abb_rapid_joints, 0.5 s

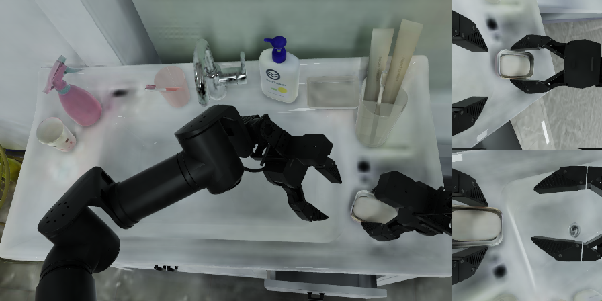R joints -24 -73 37 -140 -48 63 22, 350 -182 35, 20 39 -90, 93 -36 5, 69. L joints -59 29 -69 -101 16 37 -67, 362 -89 70, -25 -60 -76, -92 39 0, 76. Camera 148 6 869, 37 15 -92, 5 -99 -14
T_ROB_R: MoveAbsJ [-24.1,-72.5,36.5,-139.7,-48.1,62.8,21.6], vmax, fine, tool0;
T_ROB_R: g_MoveTo 69.3;
T_ROB_L: MoveAbsJ [-58.6,29.0,-68.6,-101.1,16.1,36.9,-66.5], vmax, fine, tool0;
T_ROB_L: g_MoveTo 76.2;

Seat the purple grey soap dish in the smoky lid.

T_ROB_R: MoveAbsJ [-22.5,-74.2,36.3,-136.3,-48.2,57.3,25.3], vmax, fine, tool0;
T_ROB_R: g_MoveTo 57.9;
T_ROB_L: g_MoveTo 76.8;
